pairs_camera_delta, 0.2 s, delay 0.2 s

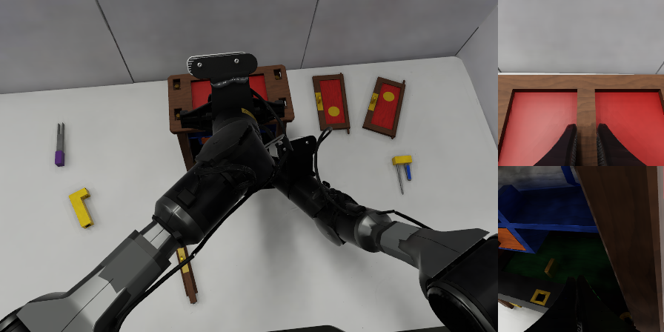R 17 -25 731, -58 -50 64, 81 -30 50, 0. L -30 -106 588, -9 -45 89, 99 -11 5, 14. Camera 760, 1 -37 -93

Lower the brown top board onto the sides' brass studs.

R: position x=+0 y=+0 z=+0 rotation rx=+0.0 ry=+0.0 rz=+0.1 grip=+1 | L: position x=-2 y=-4 z=-2 rotation rx=+1.4 ry=-0.1 rz=+0.1 grip=-14
